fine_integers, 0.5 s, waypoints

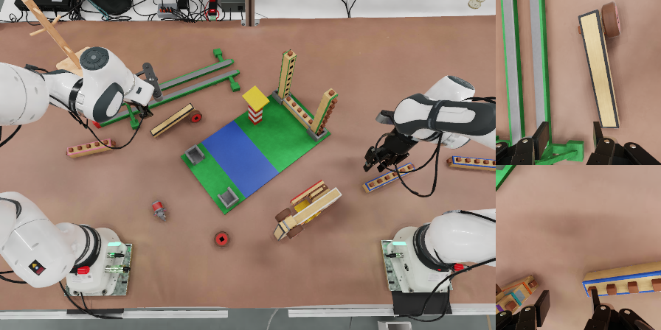R 249 -397 104, -29 27 -92, 7 -95 -30, 52. L 483 383 118, 19 -1 -98, -91 -38 -17, 53. Camera -87 15 1036, 35 1 -94, -1 -100 -1
24897,-39665,10401,-28162,-1627,4067,5217,48313,38256,11846,-25162,16976,-2540,5283

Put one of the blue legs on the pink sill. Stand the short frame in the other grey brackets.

25706,-43889,10489,-26373,6676,6088,5277,46223,53936,13711,-25483,19043,-1654,5309
